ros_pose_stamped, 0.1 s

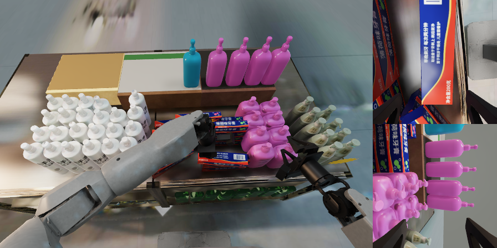R 418 -294 359, 91 28 -31, 32 0 95, 65. L 470 -49 216, -2 -26 -97, -100 9 0, 70. Base. Head 0 58. Camera 161 61 934, 52 -2 -85, -2 -100 1
right_pose: {position: {x: 0.4177, y: -0.2943, z: 0.3591}, orientation: {x: 0.511, y: 0.626, z: 0.489, w: 0.329}}
right_gripper: {position: 0.0653}
left_pose: {position: {x: 0.4705, y: -0.0490, z: 0.2161}, orientation: {x: 0.669, y: -0.731, z: 0.088, w: 0.098}}
left_gripper: {position: 0.0703}
base: {forward: 0.0000, left: 0.0000, turn_left: 0.000}
head: {pan: 0.000, tilt: 1.016}

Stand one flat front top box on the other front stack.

right_pose: {position: {x: 0.4015, y: -0.3256, z: 0.3593}, orientation: {x: 0.496, y: 0.614, z: 0.506, w: 0.347}}
right_gripper: {position: 0.0656}
left_pose: {position: {x: 0.4763, y: -0.0427, z: 0.2104}, orientation: {x: 0.674, y: -0.728, z: 0.088, w: 0.090}}
left_gripper: {position: 0.0711}
base: {forward: 0.0000, left: 0.0000, turn_left: -0.001}
head: {pan: 0.000, tilt: 1.018}
